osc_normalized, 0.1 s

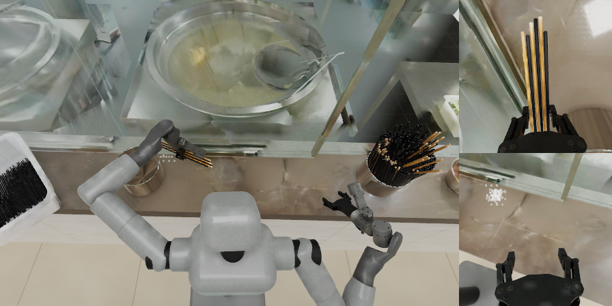R 260 -441 185, 77 27 -58, 35 -93 3, 72. L 493 208 161, 22 -14 -97, -89 38 -26, 34. Camera -155 24 1202, 53 -2 -85, -1 -100 2

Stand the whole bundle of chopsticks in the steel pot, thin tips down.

[0.000, 0.000, 0.000, 0.000, 0.000, 0.000, -1.00, 0.011, 0.192, 0.042, -0.065, 0.013, 0.209, 1.00]
